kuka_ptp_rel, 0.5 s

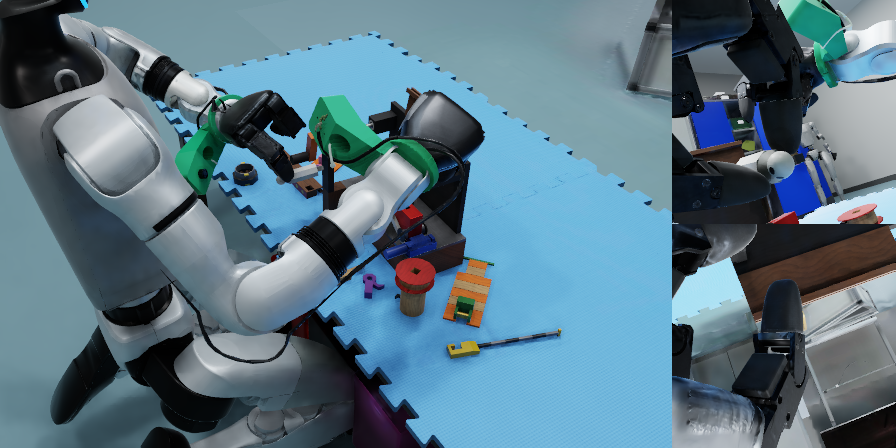R joints -19 -34 5 0 -27 -4 6, 366 -123 219, 39 56 -74, 72 32 62, 26, tips 6 69 126, 3 104 119, -42 46 51. L joints -38 53 -72 -5 58 -6 56, 246 -6 148, 41 -64 -65, 29 77 -57, 16, tips -4 -78 126, -5 -102 122, -46 -48 60. Camera -94 -681 655, 41 67 -62, 85 -53 0

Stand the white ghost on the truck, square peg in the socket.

R: PTP_REL {A1 -0.86, A2 -2.67, A3 2.49, A4 -3.03, A5 -0.92, A6 -11.63, A7 -1.63}
R: GRIP(33.2)
L: PTP_REL {A1 0.37, A2 1.36, A3 4.46, A4 -3.82, A5 -4.58, A6 0.45, A7 5.19}
L: GRIP(0.0)
